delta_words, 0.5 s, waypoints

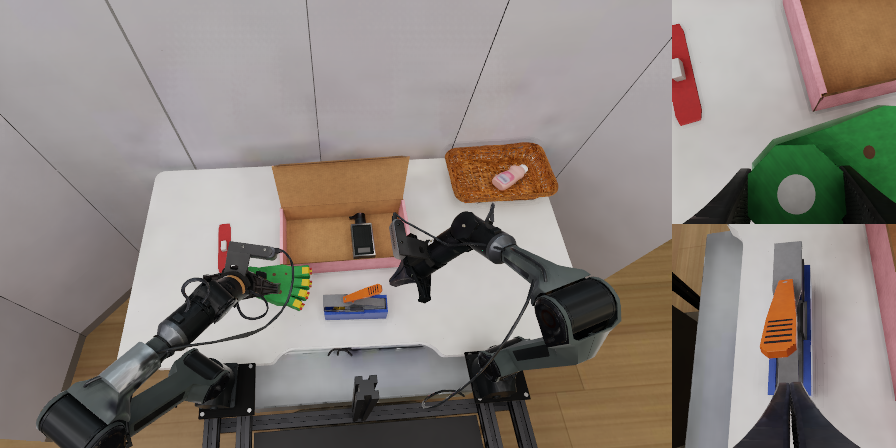R 114 883 338, -60 78 -16, -7 15 99, 0. L -214 875 346, 8 85 52, 99 -1 -14, 46. Camera 1051, -2 88 48, 100 2 0

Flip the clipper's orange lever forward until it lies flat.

R left 7 down 27 near 5 tipnear 2 tipleft 5 L right 36 up 9 away 72 tipnear 2 ccw 2 tipleft 1 close 45
